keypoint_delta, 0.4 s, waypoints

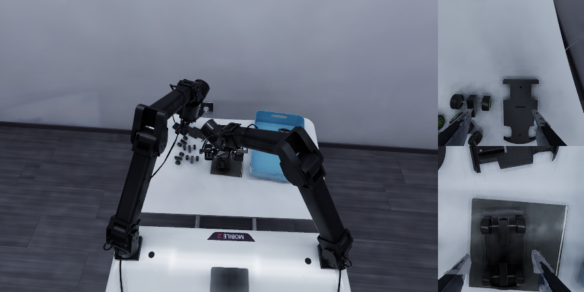R 26 887 525, 0 95 32, 100 0 -2, 67. L -121 881 660, -21 97 12, 50 0 86, 61. Camera 938, 1 84 54, 100 -1 0

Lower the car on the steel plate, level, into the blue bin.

R502503507496505483505504484 L499502501493500497498499504
